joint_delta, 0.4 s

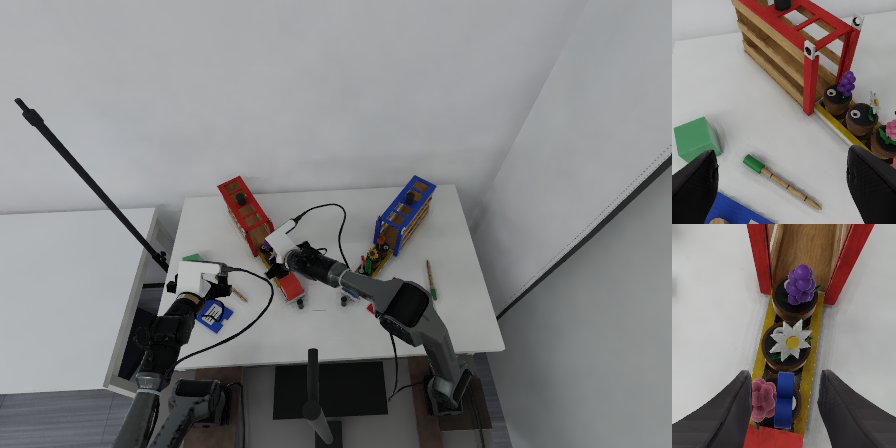R joints 53 116 -90 -13 29 19, 347 120 128, 48 43 -76, 67 -75 -1, 36. L joints -6 44 -33 0 28 0, 257 278 226, 82 -4 -57, -9 -99 -6, 70. Camera -150 -37 1032, 56 -1 -83, -4 -100 -2

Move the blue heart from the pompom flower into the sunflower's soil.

R500500500499500501464 L500500500500500500499
